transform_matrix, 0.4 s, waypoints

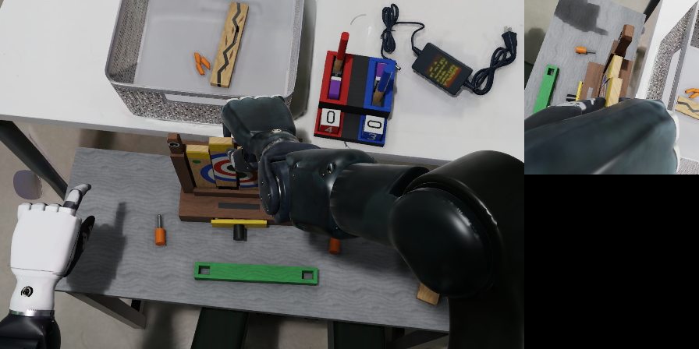R 473 123 140, -1 52 -86, 95 26 15, 12, tips -29 91 165, -31 130 174, -32 98 117, -51 101 113, -69 103 108. L 389 323 76, 73 -11 -67, 68 2 74, 44, tips -12 91 170, -14 151 180, 0 104 118, 20 108 119, 38 109 119. Camera 150 50 875, 36 3 -93, 8 -100 0
right matrix: -0.299 0.954 -0.006 0.473 0.817 0.259 0.515 0.123 0.493 0.149 -0.857 0.140; gripper: 0.012; thumb: -0.029 0.091 0.165; index: -0.031 0.130 0.174; middle: -0.032 0.098 0.117; ring: -0.051 0.101 0.113; little: -0.069 0.103 0.108
left matrix: 0.071 0.677 0.733 0.389 0.993 0.020 -0.114 0.323 -0.092 0.736 -0.671 0.076; gripper: 0.044; thumb: -0.012 0.091 0.170; index: -0.014 0.151 0.180; middle: 0.000 0.104 0.118; ring: 0.020 0.108 0.119; little: 0.038 0.109 0.119

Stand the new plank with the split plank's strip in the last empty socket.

right matrix: -0.302 0.953 -0.007 0.474 0.817 0.263 0.513 0.122 0.491 0.149 -0.859 0.135; gripper: 0.000; thumb: -0.029 0.090 0.166; index: -0.031 0.130 0.175
left gripper: 0.050
